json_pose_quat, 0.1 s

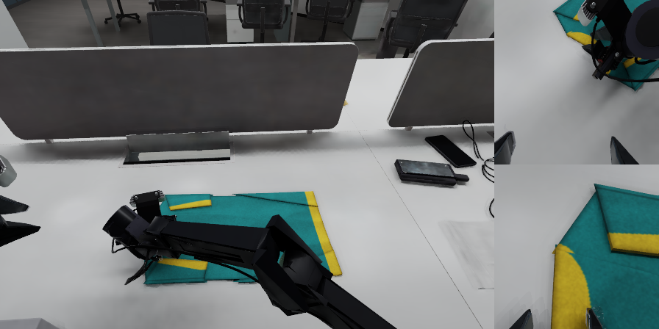R 367 211 19, 69 20 -70, 24 -97 -4, 36. L 261 377 228, 44 -46 -77, -71 -71 2, 67. Camera -35 -5 621, 72 -4 -69, -6 -100 0
{"right": {"position": [0.367, 0.211, 0.019], "rotation": [0.065, -0.916, -0.102, -0.382], "gripper": 0.036}, "left": {"position": [0.261, 0.377, 0.228], "rotation": [0.138, 0.870, -0.358, 0.309], "gripper": 0.067}}

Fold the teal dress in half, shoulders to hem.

{"right": {"position": [0.371, 0.212, 0.015], "rotation": [0.068, -0.915, -0.102, -0.384], "gripper": 0.032}}
